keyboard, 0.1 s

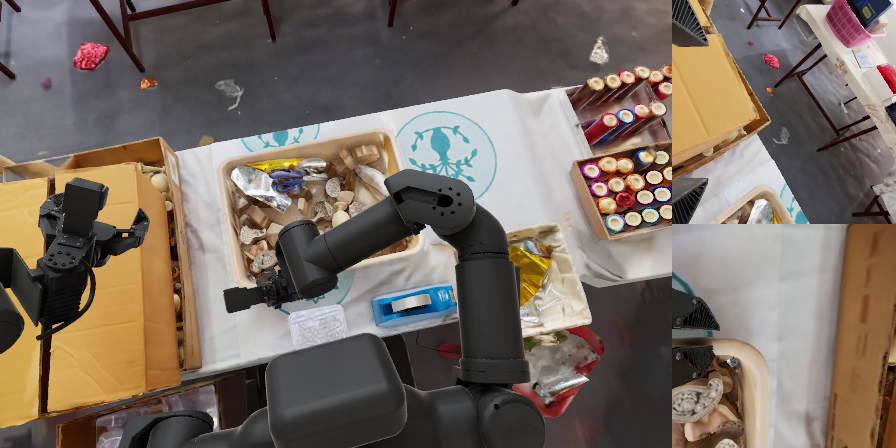R -182 1028 125, -42 91 8, -21 -18 96, 15. L -409 713 240, -18 67 72, 91 40 -15, 107. Camera 1119, 0 96 27, 100 0 0

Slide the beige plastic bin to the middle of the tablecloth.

R> f1 x15
